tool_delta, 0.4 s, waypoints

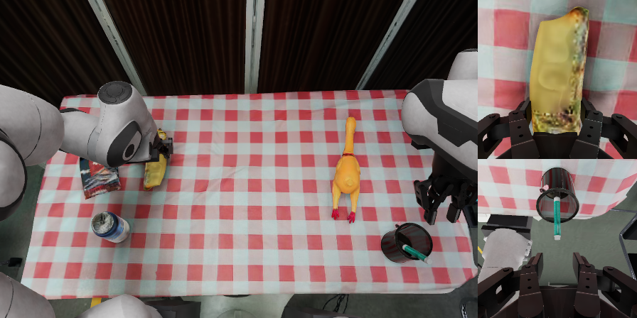R 414 663 153, 6 76 -64, 100 0 9, 38. L -262 882 386, 0 100 -1, -100 0 -7, 54. Camera 899, -1 92 39, 100 1 0

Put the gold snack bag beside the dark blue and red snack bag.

R500500500500500500501 L502499499500499500531
